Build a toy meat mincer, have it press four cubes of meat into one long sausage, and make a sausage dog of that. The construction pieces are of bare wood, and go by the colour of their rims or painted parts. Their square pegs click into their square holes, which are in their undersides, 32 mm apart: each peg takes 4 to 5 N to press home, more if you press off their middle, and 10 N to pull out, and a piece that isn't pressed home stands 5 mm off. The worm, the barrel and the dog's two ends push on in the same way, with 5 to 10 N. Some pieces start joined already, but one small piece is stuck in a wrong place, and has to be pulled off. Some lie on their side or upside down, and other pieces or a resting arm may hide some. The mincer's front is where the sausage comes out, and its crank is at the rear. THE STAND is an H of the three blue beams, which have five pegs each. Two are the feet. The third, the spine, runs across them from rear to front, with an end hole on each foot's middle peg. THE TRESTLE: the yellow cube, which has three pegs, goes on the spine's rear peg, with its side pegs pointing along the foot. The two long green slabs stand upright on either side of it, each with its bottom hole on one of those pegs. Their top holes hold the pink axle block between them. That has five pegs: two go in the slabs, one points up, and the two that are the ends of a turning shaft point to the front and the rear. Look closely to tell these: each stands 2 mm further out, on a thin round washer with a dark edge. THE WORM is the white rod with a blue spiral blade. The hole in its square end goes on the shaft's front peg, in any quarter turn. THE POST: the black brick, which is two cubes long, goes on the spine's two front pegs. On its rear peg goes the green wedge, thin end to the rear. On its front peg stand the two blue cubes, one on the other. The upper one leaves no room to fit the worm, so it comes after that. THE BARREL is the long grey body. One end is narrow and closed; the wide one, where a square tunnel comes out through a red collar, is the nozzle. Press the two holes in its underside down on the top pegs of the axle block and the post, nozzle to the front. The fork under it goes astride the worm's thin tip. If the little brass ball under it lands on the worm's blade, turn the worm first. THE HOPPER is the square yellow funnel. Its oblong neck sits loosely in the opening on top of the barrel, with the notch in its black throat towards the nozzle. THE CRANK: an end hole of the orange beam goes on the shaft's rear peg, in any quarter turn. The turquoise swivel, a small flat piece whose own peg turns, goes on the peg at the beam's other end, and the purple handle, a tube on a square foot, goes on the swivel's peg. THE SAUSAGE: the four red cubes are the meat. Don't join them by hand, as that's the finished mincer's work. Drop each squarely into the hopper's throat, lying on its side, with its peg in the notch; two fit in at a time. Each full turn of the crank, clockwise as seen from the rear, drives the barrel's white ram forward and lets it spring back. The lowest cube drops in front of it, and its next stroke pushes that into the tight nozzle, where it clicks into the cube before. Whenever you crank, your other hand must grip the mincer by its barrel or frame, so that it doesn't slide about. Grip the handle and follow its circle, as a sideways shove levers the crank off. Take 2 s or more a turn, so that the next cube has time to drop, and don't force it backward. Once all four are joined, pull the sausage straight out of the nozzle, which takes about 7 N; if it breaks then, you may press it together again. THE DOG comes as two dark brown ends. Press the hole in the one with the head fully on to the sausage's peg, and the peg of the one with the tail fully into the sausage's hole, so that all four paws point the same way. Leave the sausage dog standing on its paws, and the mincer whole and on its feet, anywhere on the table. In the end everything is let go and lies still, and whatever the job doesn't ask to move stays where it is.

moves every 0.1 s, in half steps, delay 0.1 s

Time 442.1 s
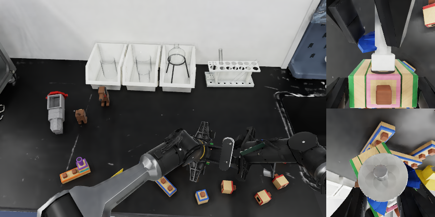C551 R547657336434567533465512407028 L535658337540582541478552418063

R499478480 L566464455501512480490
R491482484 L558466459501512482490
R485486489498496504490 L552470463501510486490
R484486491498496506490 L550470466503510486490
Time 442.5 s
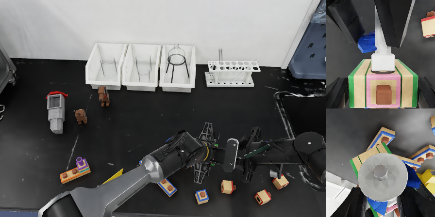C551 R550655335436570534465513407028 L537657336542581541479552417063

R482488491498496506490 L550470466503510486490
R482488491498496506490 L550470466503510486490
R482486491498496506490 L550472466503510486490
R482486493498496506490 L550470466503510486490
R482486493500496506490 L550470466503510486490
R482486493500496506490 L551470468503510486490
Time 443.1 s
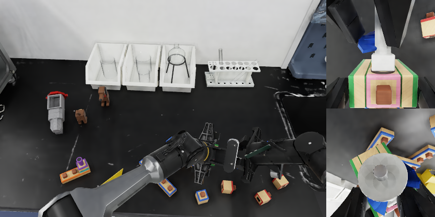C551 R550655334436570533464512407028 L537657335542581541479552417063

R482486493500496506490 L549470468503510486490
R482488493500496504490 L550470466503510486490
R482488493500496504490 L551470468503510486490
R482486493500496506490 L549470468503510486490
R486486491 L550470466503510486490
R486486491 L550470466503510486490
R486486491 L551470468503510486490
R484486491 L549472468503510488490
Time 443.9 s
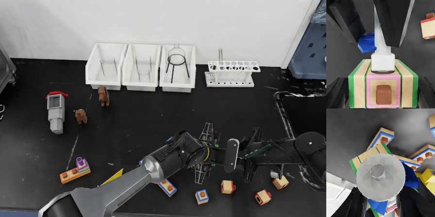C551 R550655334436570533464511407027 L537657335542581541479552417063

R484486491 L549472468503510488490
R484488491 L549472468503510488490
R484490491 L547474468503510488490
R482490491 L547474468503510488490
R484490491 L547474468503510488490
R484490491 L547474468503510488490
R482490491 L546474466503510488490
R482490491 L546474466503510488490
R482490491 L543476470503510488490
R482490493 L543476470503510488490
R482490493 L543476470503510488490
R482490491 L543476470503510488490
R482490491 L543476470503510488490
R482492491 L543476470503510488490
R480492491 L543476470504510490490
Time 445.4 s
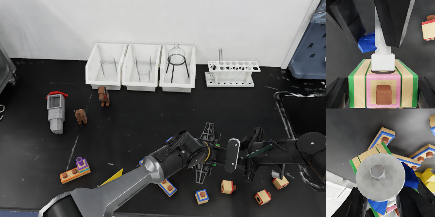C551 R551655334436569534464512408027 L538656335543581541480553418063

R480492491 L541478470504510490490
R480492491 L543476470504510490490
R480492491 L543476470504510490490
R480492491 L519482483502504492490
R480492491 L498488496500500496490
R480492491 L498490496
R482492493 L502488496
R486494493 L506490496
R490494492500496500530 L508490498
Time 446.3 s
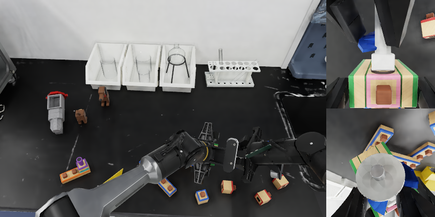C551 R549654334435569534464512407027 L536656335543581541480553417063

R490496494500496500530 L510492496
R492496494500498500524 L510492496
R508498500500502500505 L496496506
R514500501 L487500515
